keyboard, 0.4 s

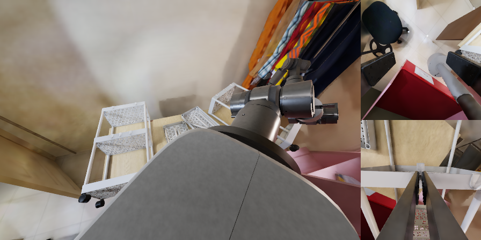R 569 624 681, -6 100 6, 70 0 71, 4. L -644 563 -101, -3 100 4, 60 -1 80, 94. Base. Head -53 52. Camera 843, 0 77 64, 100 0 0

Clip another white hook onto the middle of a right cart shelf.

R> d4 f1 s4 x4
